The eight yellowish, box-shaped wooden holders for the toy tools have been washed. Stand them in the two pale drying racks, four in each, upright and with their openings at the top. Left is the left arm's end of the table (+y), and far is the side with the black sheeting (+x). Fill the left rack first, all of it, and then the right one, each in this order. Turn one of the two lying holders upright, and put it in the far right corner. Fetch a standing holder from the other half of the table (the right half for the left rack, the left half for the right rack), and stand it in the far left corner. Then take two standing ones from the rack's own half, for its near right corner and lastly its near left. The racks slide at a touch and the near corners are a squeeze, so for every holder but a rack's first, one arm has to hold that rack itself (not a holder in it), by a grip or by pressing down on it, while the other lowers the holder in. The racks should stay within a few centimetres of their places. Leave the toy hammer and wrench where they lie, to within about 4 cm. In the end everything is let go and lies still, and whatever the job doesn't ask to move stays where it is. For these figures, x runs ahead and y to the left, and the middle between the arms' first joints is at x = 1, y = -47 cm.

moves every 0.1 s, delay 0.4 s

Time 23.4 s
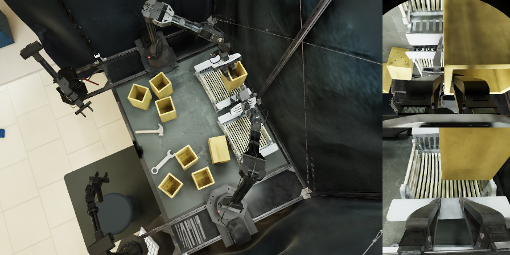C576 R557833380462553575589500545031 L551801388528577443410501457008

R499512496 L509515492501499501493
R500511496 L510525492
R499513496 L507529493
R500512496 L502521494
R500511496 L499523497
R499512496 L499526501
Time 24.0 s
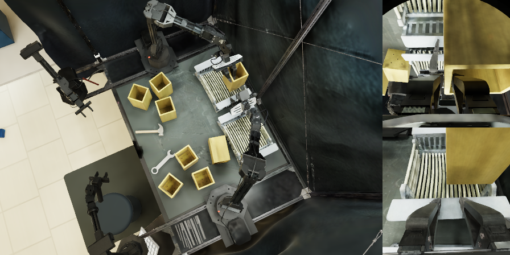C576 R557833380462553575589500545031 L553805388529578444411501455008

R500513496 L500528504502500501493
R498512496 L501529508
R498512496 L500520505
R499511496 L499520506
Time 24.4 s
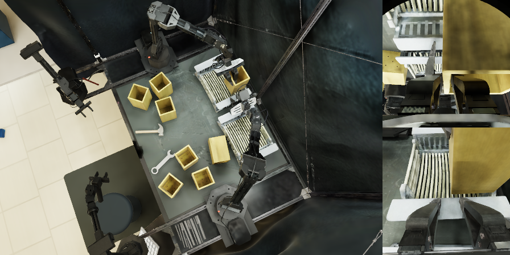C576 R557833380462553575589500545031 L556810385530577443410502456008

R498512496 L498521506
R498512496497499499500 L497521506501500503493
R496512496497499500500 L496523507502500504493
R496512496497499500500 L497523507502499504493
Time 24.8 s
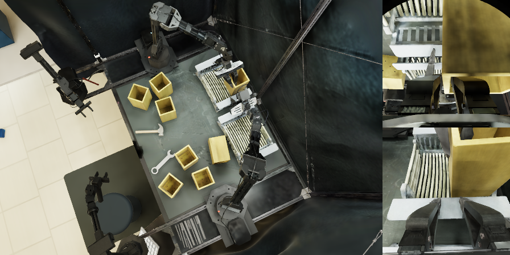C576 R558833381462553576589500545030 L557815385530576443410503456008

R495512496 L496524508502499504493
R495512496 L496525509502499504493
R495511496 L496526510502498505493
R495511496 L497524510503498505493
